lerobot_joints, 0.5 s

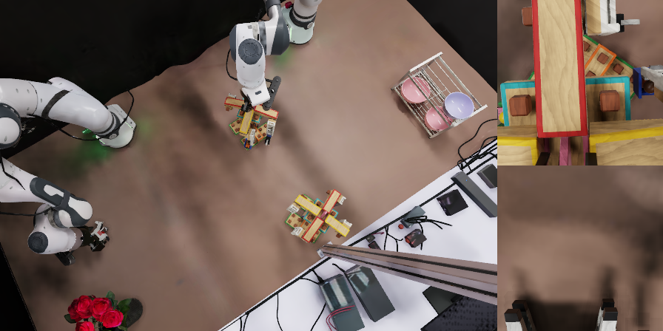R joints -68 25 25 -137 -21 156 50, 380 -821 16, -2 6 -100, -96 -26 0, 87. L joints 49 -47 -89 -107 -48 101 -64, 312 29 284, 0 0 -100, 60 -80 0, 23. Camera 724 -233 1329, -19 12 -97, 53 85 0
{"right_j1.pos": -67.6, "right_j2.pos": 24.6, "right_j3.pos": 25.2, "right_j4.pos": -137.1, "right_j5.pos": -20.6, "right_j6.pos": 155.7, "right_j7.pos": 50.2, "right_grip.pos": 99, "left_j1.pos": 49.1, "left_j2.pos": -47.0, "left_j3.pos": -89.2, "left_j4.pos": -106.9, "left_j5.pos": -47.7, "left_j6.pos": 101.0, "left_j7.pos": -64.2, "left_grip.pos": 27}

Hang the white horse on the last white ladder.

{"right_j1.pos": -67.6, "right_j2.pos": 24.5, "right_j3.pos": 25.3, "right_j4.pos": -137.3, "right_j5.pos": -20.6, "right_j6.pos": 155.7, "right_j7.pos": 50.2, "right_grip.pos": 54, "left_j1.pos": 49.1, "left_j2.pos": -47.0, "left_j3.pos": -89.2, "left_j4.pos": -106.9, "left_j5.pos": -47.7, "left_j6.pos": 101.0, "left_j7.pos": -64.2, "left_grip.pos": 26}
